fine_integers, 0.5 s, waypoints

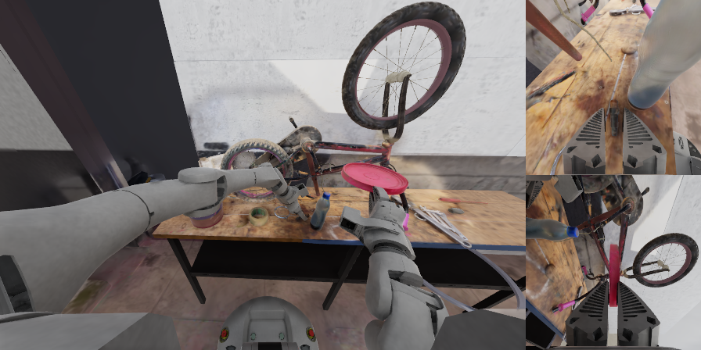R 281 -351 328, 88 -47 -1, 1 0 100, 18. L 473 -198 27, 18 -54 -82, -97 -23 -6, 41. Base. Camera -112 25 627, 86 0 -51, 0 -100 0
28086,-35104,32846,14097,8407,8358,1848,47282,-19826,2679,21286,-17114,7168,4147,0,0,0

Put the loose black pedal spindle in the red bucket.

28086,-35093,32822,14104,8408,8358,0,47166,-20033,2007,21254,-17156,7141,4177,0,0,0
